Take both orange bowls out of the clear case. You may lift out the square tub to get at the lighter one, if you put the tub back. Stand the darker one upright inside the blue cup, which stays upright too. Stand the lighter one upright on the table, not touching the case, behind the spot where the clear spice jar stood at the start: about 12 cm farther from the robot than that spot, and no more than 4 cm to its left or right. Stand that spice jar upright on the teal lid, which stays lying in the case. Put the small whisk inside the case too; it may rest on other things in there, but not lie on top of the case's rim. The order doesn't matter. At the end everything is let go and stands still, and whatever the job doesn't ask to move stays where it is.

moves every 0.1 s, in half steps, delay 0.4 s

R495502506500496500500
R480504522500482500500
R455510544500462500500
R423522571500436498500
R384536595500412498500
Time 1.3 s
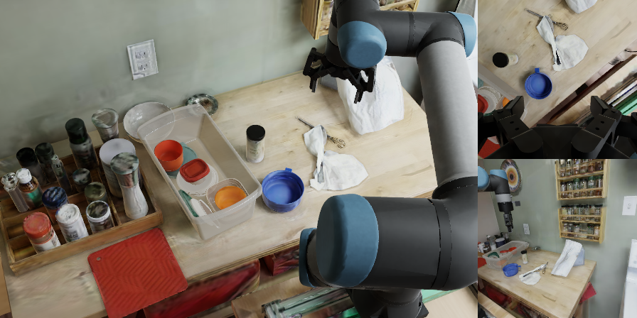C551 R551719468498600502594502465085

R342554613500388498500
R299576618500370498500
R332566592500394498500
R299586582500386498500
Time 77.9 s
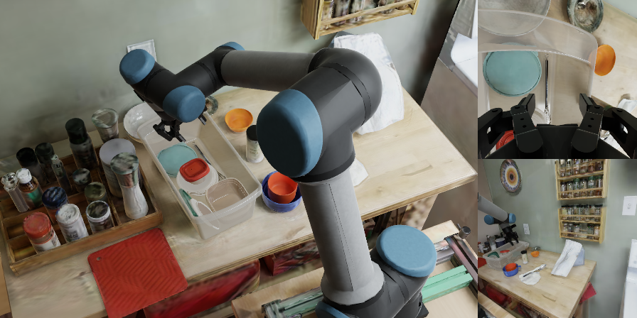C551 R471769490533592522576461551063

R496486500
R496490500
R496492500
R496496500
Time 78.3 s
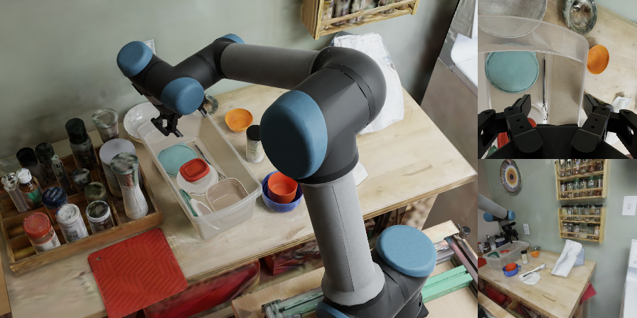C551 R471764490533592521576460551068

hold
hold
hold
hold
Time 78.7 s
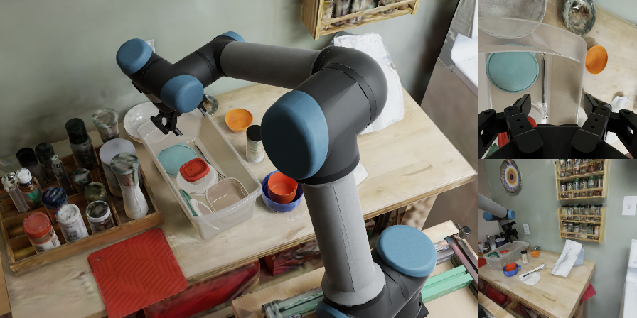C551 R470762490533592521576461551068

hold
R522504504499508506500
R575510518494528518500
R644516529487554533500
R704522531481578550500
R737526524480594562500
R730524509481596564500
R685520499486582555500
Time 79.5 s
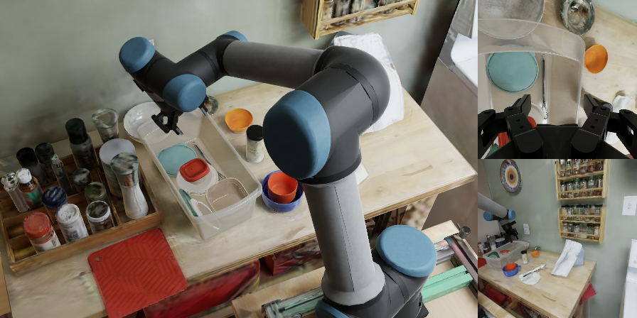C551 R473762491531593520579463549068

R625514495492558537500
R575508493496536522500
R541506496497518512500
R522504496497510506500
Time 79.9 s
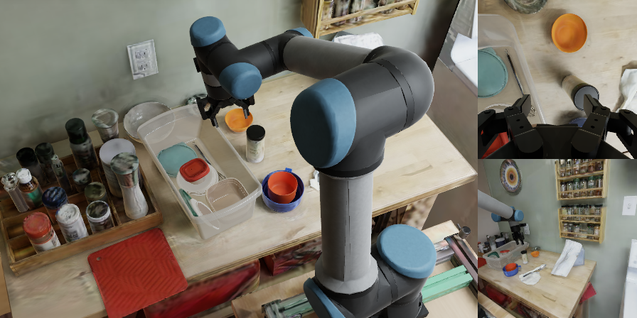C551 R498765494513599504597486520068

R512504497
R508504499
R504502498
hold
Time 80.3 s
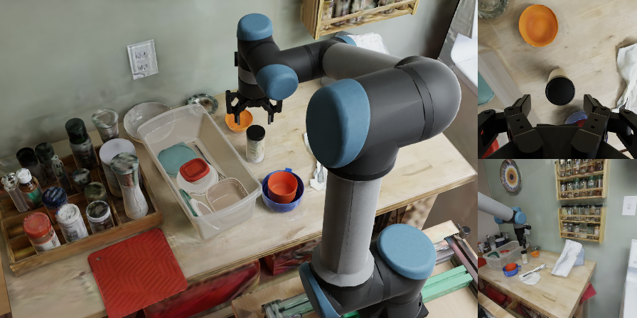C551 R509766494501600501600499502068

hold
hold
hold
R500506500
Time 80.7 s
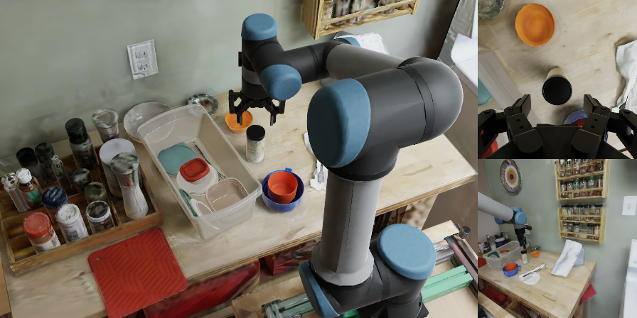C551 R510766493500600500600500499068

R500510500
R500512502
R498516502
R498516502
R498516502
R498516502
R498514502
R498514500
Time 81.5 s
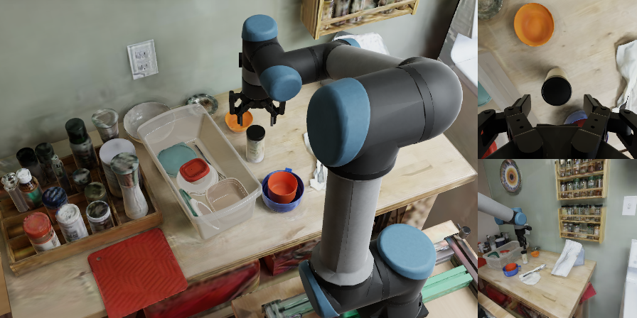C551 R511767494500600500600500499068

R500514500
R500514500
R498512500
R498512502
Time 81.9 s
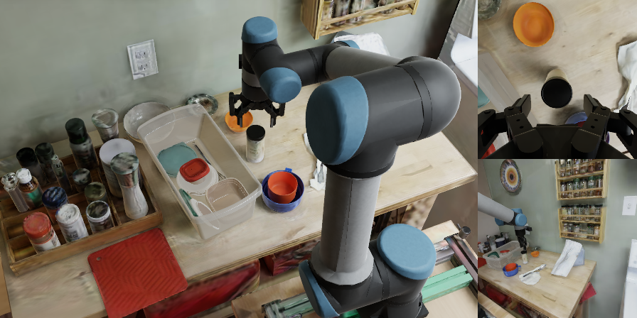C551 R511769494500600500600500499068

R498512502
R498512502
R500512500
R500512500
